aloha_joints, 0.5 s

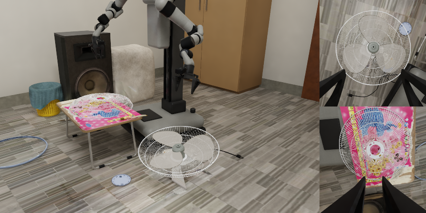R joints -26 52 -55 -123 -17 52 -58, 415 -115 636, 1 20 -98, 100 -6 0, 26. L joints 47 28 57 -117 21 65 -29, 182 543 543, 32 17 -93, 48 -88 0, 89. Torso joints 467. Base. Camera 994 1695 968, -47 -81 -34, -87 50 0
[0.813, 0.493, 1.003, -2.039, 0.375, 1.140, -0.507, 0.99, -0.456, 0.907, -0.956, -2.139, -0.294, 0.908, -1.010, 0.29, 0.467, 0.000, 0.000, 0.000]

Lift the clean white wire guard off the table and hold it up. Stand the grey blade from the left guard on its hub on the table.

[0.814, 0.493, 1.003, -2.039, 0.378, 1.141, -0.504, 1.00, -0.456, 0.907, -0.956, -2.138, -0.295, 0.907, -1.010, 0.28, 0.432, 0.000, 0.000, 0.000]
